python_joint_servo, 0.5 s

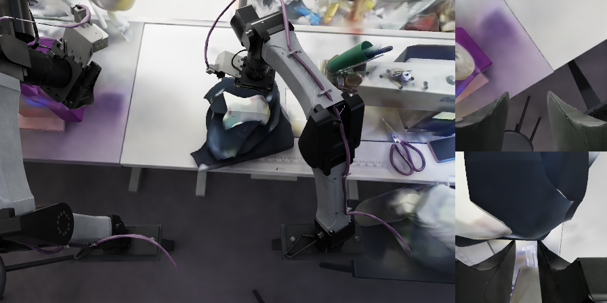R joints 26 127 122 -79 2 -55, 407 -121 125, 12 2 -99, 98 -16 12, 23. L joints 7 87 106 -84 15 45, 298 299 285, 43 -20 -88, -63 -77 -13, 41. Camera -26 -10 818, 33 -1 -94, -1 -100 0
right.servo_j([0.451, 2.221, 2.137, -1.373, 0.035, -0.965])
right.gripper.move(0.023)
left.servo_j([0.126, 1.524, 1.855, -1.474, 0.261, 0.788])
left.gripper.move(0.041)

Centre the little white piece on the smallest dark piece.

right.servo_j([0.464, 2.062, 2.198, -1.454, 0.047, -0.954])
right.gripper.move(0.025)
left.gripper.move(0.042)
